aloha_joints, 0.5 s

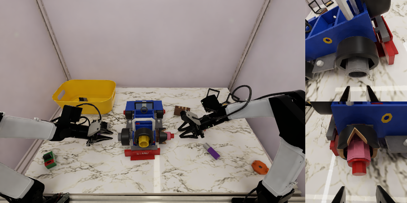R joints 22 103 55 -17 -57 -55, 285 -141 77, -8 86 -50, 100 5 -8, 38. L joints -17 85 31 7 52 61, 261 190 79, 19 -86 -47, -95 -4 -31, 21. Camera -161 -1 647, 76 0 -65, 0 -100 1
[-0.293, 1.487, 0.534, 0.120, 0.910, 1.063, 0.22, 0.379, 1.798, 0.968, -0.303, -0.988, -0.961, 0.40]

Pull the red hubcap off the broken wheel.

[-0.343, 1.548, 0.546, 0.198, 0.872, 1.012, 0.62, 0.429, 1.823, 0.931, -0.157, -0.969, -0.863, 0.41]
